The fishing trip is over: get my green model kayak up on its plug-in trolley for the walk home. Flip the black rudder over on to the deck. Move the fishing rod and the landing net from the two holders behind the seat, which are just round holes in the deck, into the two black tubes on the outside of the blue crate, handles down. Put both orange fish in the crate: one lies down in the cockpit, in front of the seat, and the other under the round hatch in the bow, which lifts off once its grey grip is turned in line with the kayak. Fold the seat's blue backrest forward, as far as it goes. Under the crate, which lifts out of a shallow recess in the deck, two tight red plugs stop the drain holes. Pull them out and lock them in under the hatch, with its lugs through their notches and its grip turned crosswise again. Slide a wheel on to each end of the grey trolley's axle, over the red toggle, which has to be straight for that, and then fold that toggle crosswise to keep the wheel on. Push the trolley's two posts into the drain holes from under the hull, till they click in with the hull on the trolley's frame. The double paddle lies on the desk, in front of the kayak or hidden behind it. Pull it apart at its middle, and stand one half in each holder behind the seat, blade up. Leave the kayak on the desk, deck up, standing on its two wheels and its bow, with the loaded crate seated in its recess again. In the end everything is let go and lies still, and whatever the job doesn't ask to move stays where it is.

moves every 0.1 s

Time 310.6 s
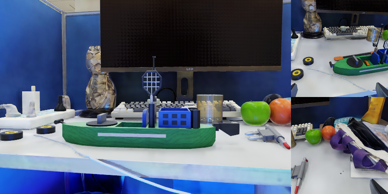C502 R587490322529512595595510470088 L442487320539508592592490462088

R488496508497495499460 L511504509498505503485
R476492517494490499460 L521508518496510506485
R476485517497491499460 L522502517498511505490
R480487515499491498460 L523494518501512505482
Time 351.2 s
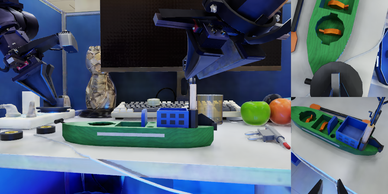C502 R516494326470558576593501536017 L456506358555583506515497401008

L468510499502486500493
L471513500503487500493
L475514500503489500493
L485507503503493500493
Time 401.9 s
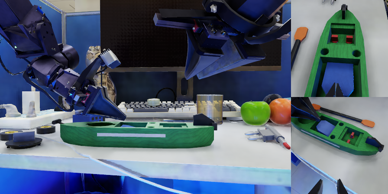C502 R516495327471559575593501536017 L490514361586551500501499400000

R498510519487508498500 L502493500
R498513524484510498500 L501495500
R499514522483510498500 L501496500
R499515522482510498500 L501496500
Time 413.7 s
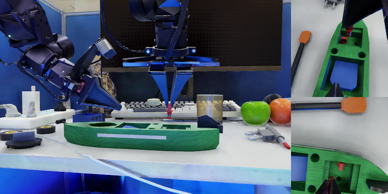C502 R510507359502595531600500493005 L486509361586551504505500400000

R473491507513496500496 L472493500499487501500
R470493510515497502496 L472496502499487501500
R468496511517497501496 L470495499499487500500
R465495511518497502496 L468494500499487500500
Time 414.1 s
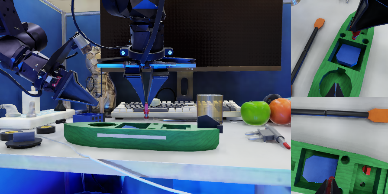C502 R499507359499589545600501501005 L474507360583552518522499402000

R462494510518496502496 L467494502500486501500
R462493513519497502496 L466495500499486501500
R465493512518497502496 L468495500499487501500
R467495511517497502496 L466495500500486500500
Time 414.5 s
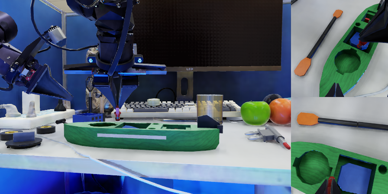C502 R486508359495580559600501507005 L462504360578553532538500407000

R471495513516497502496 L467495499500487500500
R473496512515497502496 L470495499499488500500
R482493510511499502496 L481498500499492501500
R490497512508500502496 L492500500499496500500
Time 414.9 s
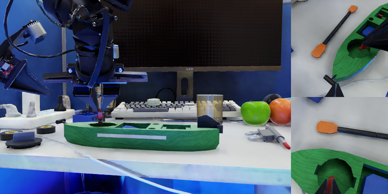C502 R478510361492573567599500512005 L453503360574554541549500413000

R495501515505501502496 L498502500
R496503515504501502496
R497502514504502502496
R495498513504501503496 L498501499
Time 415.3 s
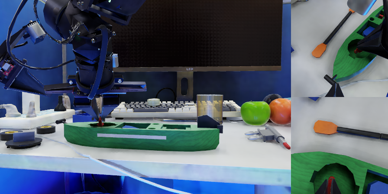C502 R478514363493573568599499511005 L453503360573554541549500413000

R495497512504501503496 L498501499
R496497512504501503496
R495497511504501503496
R495497511504501503496
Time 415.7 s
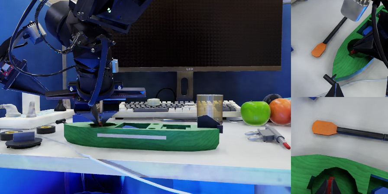C502 R478516364493573568599499511005 L453503360573554541549499413000

R495495510504500503496
R496494509503500503496
R497494507503501502496
R498494506503501502496
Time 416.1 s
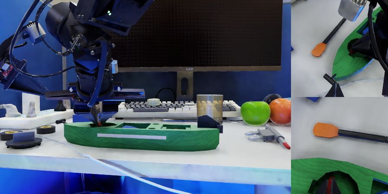C502 R477516365492572569599500511005 L453503360573554541550499413000

R498494506503501502496
R498494506503501502496
R498494506503501502496
R498494506503501502496
R499494506
R500495504
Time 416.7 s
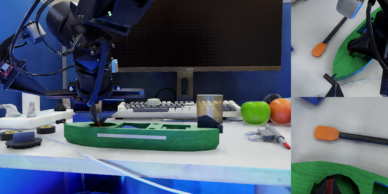C502 R477516366491571570599501511005 L453503360573554541550499413000

R500496503
R499496502
R499496502
R499496502
R499496502
R499496502
R499496502
R499497502
R499498501
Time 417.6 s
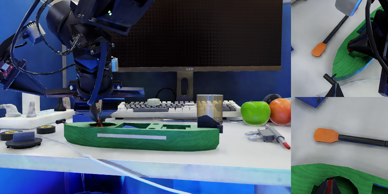C502 R477515367492570571599501510005 L453503360573554541550499413000

hold
hold
R499499500500500500514
R500499500500500500513
R500500500500500500510
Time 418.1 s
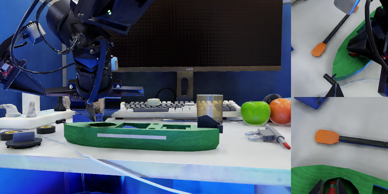C502 R477515367491570571599502510016 L453503360573554541550499413000

hold
hold
hold
R502491490
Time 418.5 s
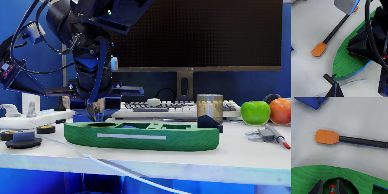C502 R477515367492570571599501510017 L453503360573554541550499413000

R504482481
R516480479495502500500 L515503499500507500500
R528484484490505501500 L530505499501514500500
R526495490490505500500 L529505498501513499500
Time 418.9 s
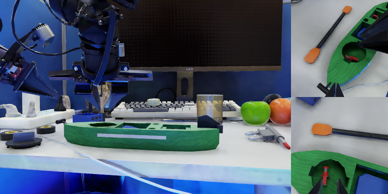C502 R482508361494574567600501508017 L459504360577554535542499409000

R530501492488506500500 L526504497501513499500
R533503491485506501500 L527504498501514499500
R535501492485507501500 L529504498501514499500
R537501492485508501500 L531505496500515499500
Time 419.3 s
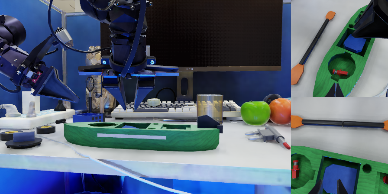C502 R495509360499583556600502499017 L468506360581553523528499404000

R537502490484507501500 L531505497500515499500
R535501490484507501500 L529505496500515499500
R536501490484507500500 L529505495500515499500
R535500490484507501500 L529505496500515499500
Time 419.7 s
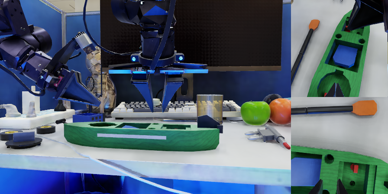C502 R508509358504592539599501489017 L479507360584553508510499401000

R533499491486507501500 L528505495500514499500
R521498492491504501500 L518503495500509499500
R507499493495501501500 L515504496500508498500
R500498495497500502500 L516506498500509498500
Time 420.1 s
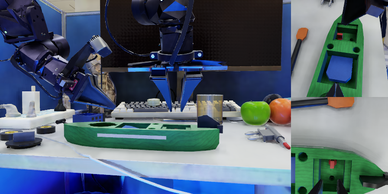C502 R515509357505595531599500484017 L485509359585553499499499400000

R500499496 L517507497500509499500
R500499496 L514505496500508499500
R500499496 L509505497500505499500
R500499496 L504507497
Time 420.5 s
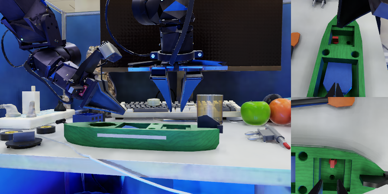C502 R515509357505595531599500484017 L489511359585553493492500400000

R500499496 L503508497
R500499496 L503509498
R500499497 L503510498
L503508498
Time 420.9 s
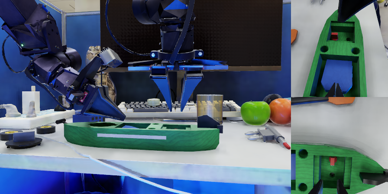C502 R515509356504595529599501484017 L489514359585553493492499400000

L502504498
L502502498
L502501497
L502501498
L502501498
L502501498
L502501498
L502501498
L502501498
L502500498
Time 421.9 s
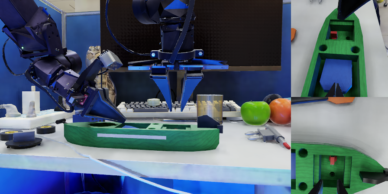C502 R515509356504596529599501484017 L490515359585552492491499400000

L502500499
hold
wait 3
R501509504500502500500
R501516507500503500500
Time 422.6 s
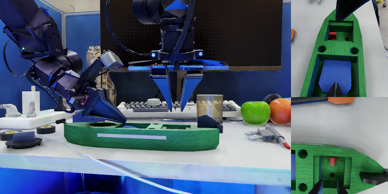C502 R515510356504595529599501483017 L490515358585552492491499400000

R501520508500503500500
R501519506500503499500
R500513505
R501511504
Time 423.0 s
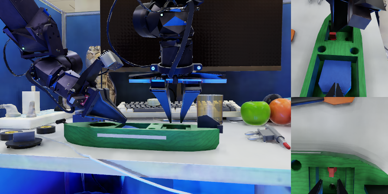C502 R515515358505596529598501480017 L490515358585552492491499400000

R502511504
R502512504
R501512504
R501511504
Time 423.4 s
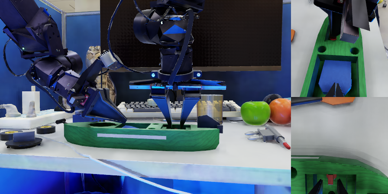C502 R515518359505596529598501480017 L490515358585552492491499400000

R502511503
R502508502
R501505502
R501504502500500499484
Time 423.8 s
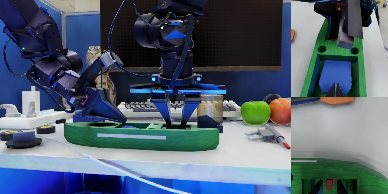C502 R516519359505596529598501479012 L490515358585552492491499400000

R501503502500500499484
R501503502501500499494
R501503501
R501503502
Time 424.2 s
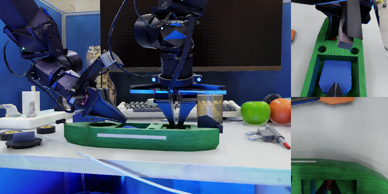C502 R516520359505596529598501479005 L490515358585552492491499400000

R501503502
R501503502
R501503502
R501503502
R501503502
R501502502
R501502502
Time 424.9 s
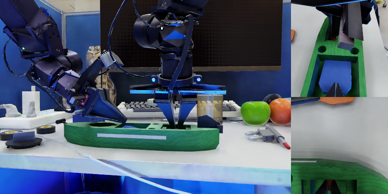C502 R516520359505595529598501479005 L490515358585552492491499400000

R501502502
R500502502
R501502501
R501502501
R500502501
R499502501
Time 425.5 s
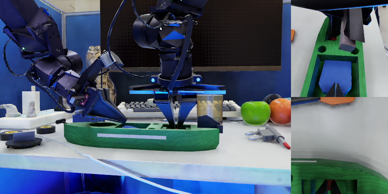C502 R516520359506595530598500480005 L490515358585552492491499400000

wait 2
R500502501 L500505500
L500510500
L499514499
L499514498
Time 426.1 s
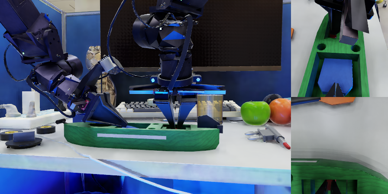C502 R516520359506595530598500480005 L490517359586551492490500400000

R500496500 L499510499
R500491500 L497510499
R500487500 L496510500499499503500
R500483500 L496510499499499503500
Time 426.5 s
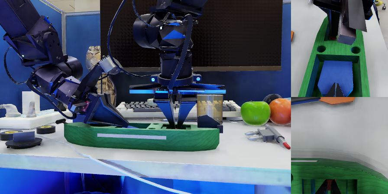C502 R516519359506596529598500480005 L491517359587549491489501401000

R500479500 L496510499499498504500
R501478501 L496510500499498504500
R501482501 L496511500498498505500
R501487500 L496507499498498505500
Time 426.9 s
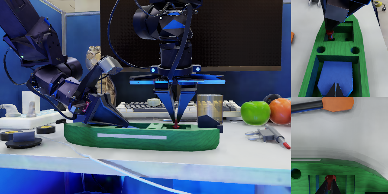C502 R516515360506595530598500479005 L491517359587548491489501401000

R501491497 L496504500498498505500
R501492497 L496501499498498505500
R501492497 L496499499499498505500
R501492497 L496496500499498504500
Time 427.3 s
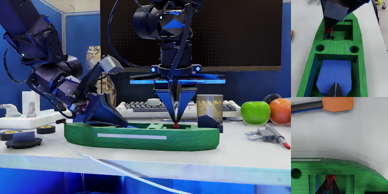C502 R516515360506595530598500479005 L491517358586550491490500401000

R501492497 L497494501
R501492497 L498495501
R500495498 L498497501
R499497499 L498499501
